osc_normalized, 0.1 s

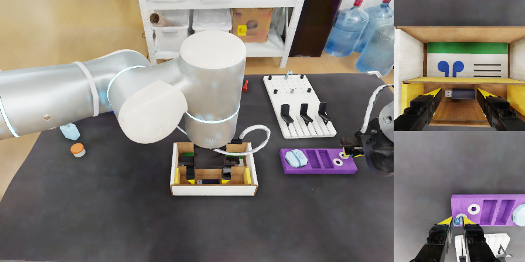R 583 -376 41, 34 0 -94, 2 100 0, 18. L 508 10 28, 0 0 -100, -2 -100 0, 66. Camera 173 35 595, 67 0 -75, -1 -100 -1

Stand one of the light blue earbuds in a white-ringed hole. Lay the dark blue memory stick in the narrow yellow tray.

[0.003, 0.002, 0.020, -0.002, -0.005, 0.002, 0.22, 0.003, 0.002, 0.054, 0.000, 0.000, 0.000, -0.54]
